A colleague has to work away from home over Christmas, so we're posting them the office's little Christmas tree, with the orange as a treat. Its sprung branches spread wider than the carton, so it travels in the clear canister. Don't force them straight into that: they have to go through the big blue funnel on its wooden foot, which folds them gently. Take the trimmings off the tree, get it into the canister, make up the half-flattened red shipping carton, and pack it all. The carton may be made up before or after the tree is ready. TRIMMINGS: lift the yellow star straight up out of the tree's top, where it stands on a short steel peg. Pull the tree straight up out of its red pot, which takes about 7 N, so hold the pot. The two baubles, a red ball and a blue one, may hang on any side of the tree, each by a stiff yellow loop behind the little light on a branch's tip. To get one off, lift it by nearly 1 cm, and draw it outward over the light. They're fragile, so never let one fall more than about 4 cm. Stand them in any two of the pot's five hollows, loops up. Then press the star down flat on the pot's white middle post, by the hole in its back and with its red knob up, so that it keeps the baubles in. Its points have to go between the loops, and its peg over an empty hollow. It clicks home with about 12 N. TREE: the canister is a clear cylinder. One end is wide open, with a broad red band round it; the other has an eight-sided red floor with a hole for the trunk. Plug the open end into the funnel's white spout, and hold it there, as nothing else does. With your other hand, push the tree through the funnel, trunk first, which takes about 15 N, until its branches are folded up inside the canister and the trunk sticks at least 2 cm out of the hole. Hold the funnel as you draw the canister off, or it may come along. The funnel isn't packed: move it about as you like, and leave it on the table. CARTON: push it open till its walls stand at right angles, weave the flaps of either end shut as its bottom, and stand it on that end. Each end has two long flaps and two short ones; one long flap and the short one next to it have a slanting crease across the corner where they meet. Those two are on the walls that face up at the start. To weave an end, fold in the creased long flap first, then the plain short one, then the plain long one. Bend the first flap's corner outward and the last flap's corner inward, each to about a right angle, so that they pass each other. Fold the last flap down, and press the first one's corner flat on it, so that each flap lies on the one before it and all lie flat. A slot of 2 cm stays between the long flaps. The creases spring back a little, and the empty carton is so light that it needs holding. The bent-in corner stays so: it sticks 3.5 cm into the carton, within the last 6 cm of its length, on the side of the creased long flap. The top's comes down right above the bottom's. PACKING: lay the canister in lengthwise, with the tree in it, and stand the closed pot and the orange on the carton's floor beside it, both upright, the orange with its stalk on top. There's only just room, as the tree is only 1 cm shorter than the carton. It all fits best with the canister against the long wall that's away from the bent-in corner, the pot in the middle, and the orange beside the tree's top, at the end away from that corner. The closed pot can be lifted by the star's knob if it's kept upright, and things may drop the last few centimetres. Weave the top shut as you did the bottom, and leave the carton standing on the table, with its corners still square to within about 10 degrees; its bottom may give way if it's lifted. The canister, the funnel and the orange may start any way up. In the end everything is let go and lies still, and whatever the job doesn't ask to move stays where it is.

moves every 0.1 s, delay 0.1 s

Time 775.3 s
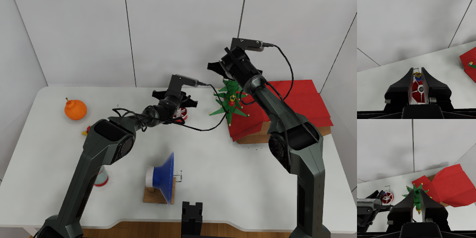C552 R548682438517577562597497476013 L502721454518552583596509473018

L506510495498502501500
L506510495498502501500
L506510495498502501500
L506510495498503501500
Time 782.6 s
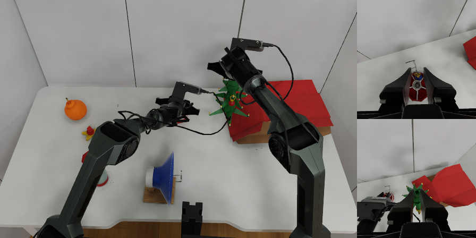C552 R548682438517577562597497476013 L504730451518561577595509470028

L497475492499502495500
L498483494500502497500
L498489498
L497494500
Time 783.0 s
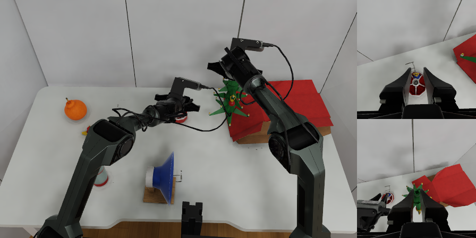C552 R548682438517577562597497476013 L505724449522560577595506468028

L497495501
L498494501
L498494501
L498493501
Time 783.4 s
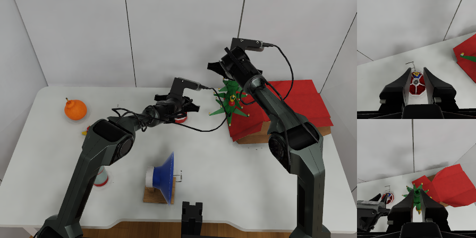C552 R548682438517577562597497476013 L504724449522560577595506468028

L498493501
L498493501
L498494501
L498494501
L499494501
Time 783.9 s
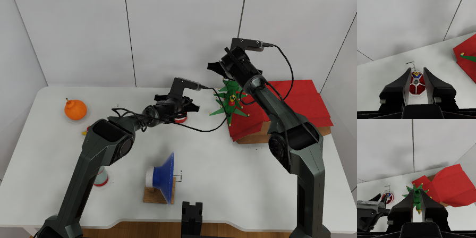C552 R548682438517577562597497476013 L504724448522560577595505468028

L498494502
L504493488497505500506
L511492474494510500506
L511493462492514501500
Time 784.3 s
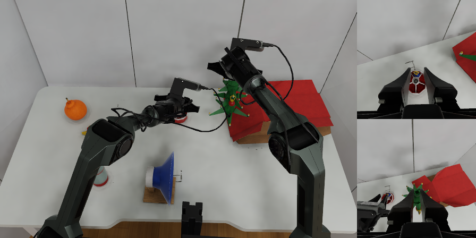C552 R548682438517577562597497476013 L504724447523562575594505466032

L511495457493514500500
L510497459494514499500
L508494459497513498500
L506489458499513497500
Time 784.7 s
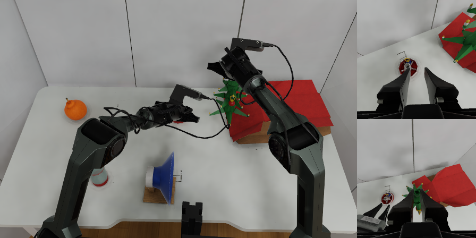C552 R548682438517577562597497476013 L506724433533569564588502453034

L505486459500511496500
L514480464503509493500
L523475468504507490500
L525474474505505490500
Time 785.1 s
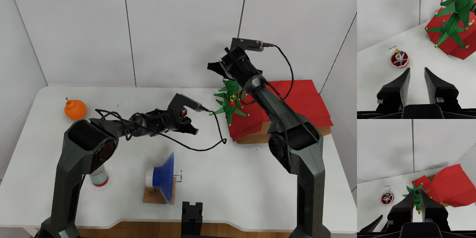C552 R548682438517577562597497476013 L508721420542569559582499443034

L530473482506505489500
L527476490508501490500
L536471493510498488500
L544463494513495487500
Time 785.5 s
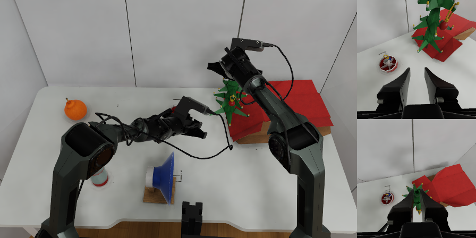C552 R548682438517577562597497476013 L518715414552561559578492438034

L550456496516494486500
L549456500519490488500
L544458502520486491500
L533466503518482496500
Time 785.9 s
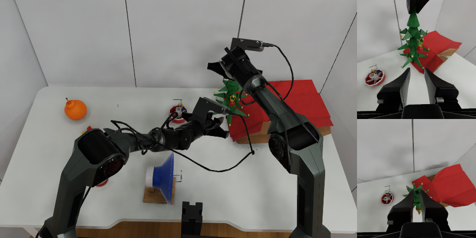C552 R548682438517577562597497476013 L533704411557545568580490440034

L524473504515479499500
L512480505515478499500
L505485506515479499500
L497490505515480497500
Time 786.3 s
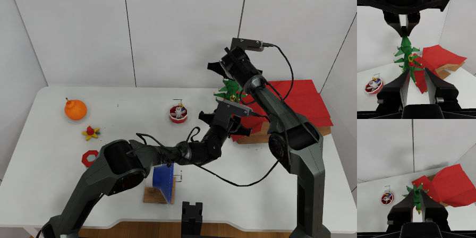C552 R548682438517577562597497476013 L545695411544528585589497455034

L493493504515481497500
L492494503510486497500
L494494502505492497500
L496494502502496498500
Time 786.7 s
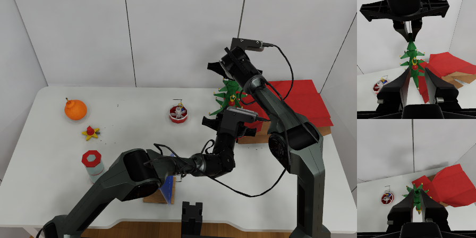C552 R548682438517577562597497476013 L545695412527513595596502472034

L497494502501498498500
L498495502
L498496501
L498496501
L498496501
L498496501
L498496501
L499496501
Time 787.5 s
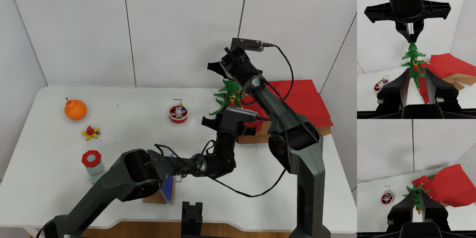C552 R548682438517577562597497476013 L544694412525512596597502474034

L499497501
L499498501
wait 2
L501500508
L503501516
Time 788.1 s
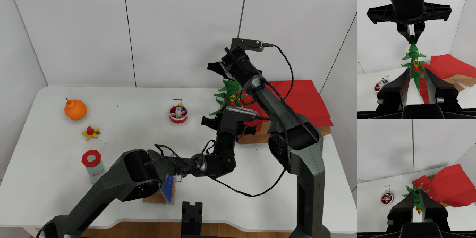C552 R548682438517577562597497476013 L544693413525511596597501475034

L504502521
L504505522
L504506517
L504506514
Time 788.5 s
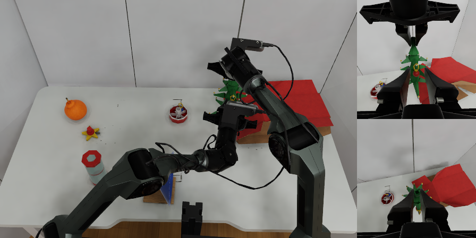C552 R548682438517577562597497476013 L545693418524510597597499476034

L504505512
L504504509
L504504508
L504504509
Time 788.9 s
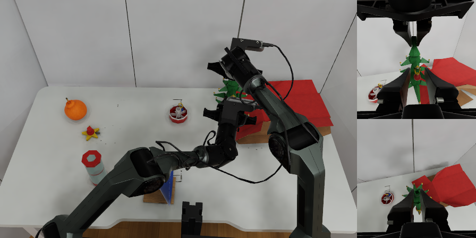C552 R548682438517577562597497476013 L545694422523510597597499477034

L505504509
L504504510
L502504507
L502504504
